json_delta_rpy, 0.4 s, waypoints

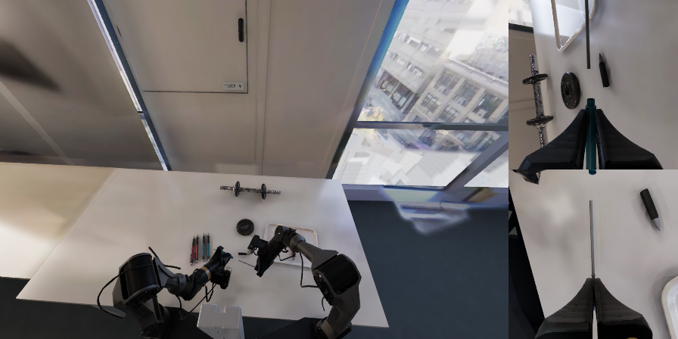R 194 -48 72, -25 41 -88, 88 -28 -39, 1. L 230 87 70, 70 -46 -54, -52 18 -83, 9. Camera -100 -42 952, 71 4 -71, 6 -100 1

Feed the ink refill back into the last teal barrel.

{"right": {"position": {"x": 3.8, "y": 2.9, "z": 0.2}, "rotation": {"roll": 0.2, "pitch": 0.3, "yaw": -0.4}, "grip": 0.00}, "left": {"position": {"x": -1.9, "y": -8.6, "z": -1.0}, "rotation": {"roll": 0.1, "pitch": 0.0, "yaw": 0.9}, "grip": 0.00}}
